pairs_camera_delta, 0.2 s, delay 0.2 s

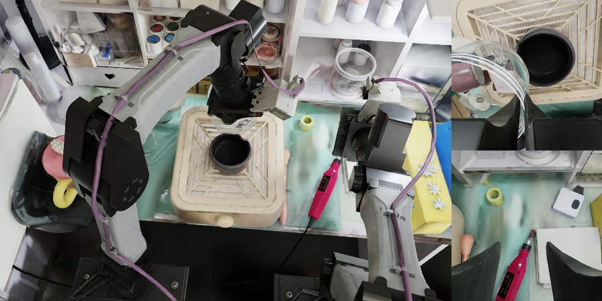R 261 -31 862, 5 -50 87, 100 9 -1, 51. L 10 -61 826, 30 50 82, -25 86 -43, 4. Camera 863, 0 -53 -85

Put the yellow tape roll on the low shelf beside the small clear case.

R: position x=-47 y=-23 z=+112 rotation rx=+6.1 ry=-1.0 rz=-5.6 grip=-1 | L: position x=-28 y=+1 z=-16 rotation rx=+0.6 ry=+2.6 rz=-1.0 grip=-4
